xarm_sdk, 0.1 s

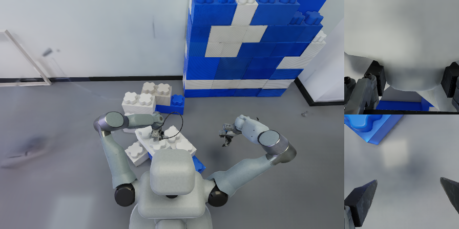R 396 -399 419, 1 18 -98, 100 -9 0, 81. L 453 99 361, 3 0 -100, 8 100 0, 52. Camera -127 12 1595, 55 -2 -84, -1 -100 1
right.set_servo_cartesian([395.8, -398.8, 418.5, -179.9, -10.3, 85.0])
right.set_gripper_position(679)
left.set_servo_cartesian([452.6, 99.4, 360.8, -179.9, 2.0, 175.3])
left.set_gripper_position(437)

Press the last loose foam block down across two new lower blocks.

right.set_servo_cartesian([395.6, -398.6, 418.4, -179.9, -10.4, 85.0])
left.set_servo_cartesian([452.7, 99.3, 349.8, -179.8, 2.0, 175.3])
left.set_gripper_position(89)
